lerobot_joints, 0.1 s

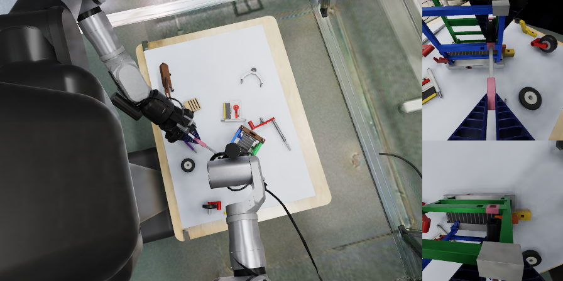R joints -60 -26 80 -91 -49 66 41, 294 8 90, 13 10 -99, -73 -66 -16, 23. L joints -6 59 -73 -110 -63 22 -4, 202 111 88, 53 -59 -61, -74 -67 1, 13. Camera 211 -50 995, 4 16 -99, 97 -24 0
{"right_j1.pos": -60.5, "right_j2.pos": -26.2, "right_j3.pos": 80.1, "right_j4.pos": -90.8, "right_j5.pos": -48.9, "right_j6.pos": 65.7, "right_j7.pos": 41.5, "right_grip.pos": 22, "left_j1.pos": -5.6, "left_j2.pos": 59.1, "left_j3.pos": -72.6, "left_j4.pos": -109.5, "left_j5.pos": -62.9, "left_j6.pos": 21.7, "left_j7.pos": -4.1, "left_grip.pos": 12}

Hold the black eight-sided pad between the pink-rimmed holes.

{"right_j1.pos": -60.5, "right_j2.pos": -26.2, "right_j3.pos": 80.1, "right_j4.pos": -90.8, "right_j5.pos": -48.9, "right_j6.pos": 65.7, "right_j7.pos": 41.5, "right_grip.pos": 0, "left_j1.pos": -6.9, "left_j2.pos": 58.5, "left_j3.pos": -73.4, "left_j4.pos": -109.5, "left_j5.pos": -60.7, "left_j6.pos": 22.3, "left_j7.pos": -2.6, "left_grip.pos": 0}
